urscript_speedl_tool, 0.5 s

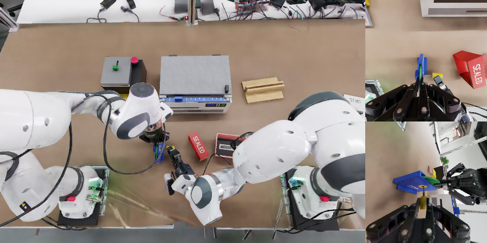R -76 861 151, -48 41 78, 0 -89 46, 19. L -135 820 173, -2 97 -25, 100 2 -3, 4. Camera 938, -2 95 32, 100 2 0

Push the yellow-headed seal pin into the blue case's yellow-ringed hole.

speedl(in_tool([0.027, 0.000, 0.016, 0.00, 0.00, 0.00]), a=5) # right
rq_move(254) # right
speedl(in_tool([0.000, 0.000, 0.000, 0.00, 0.00, 0.00]), a=5) # left
rq_move(255) # left
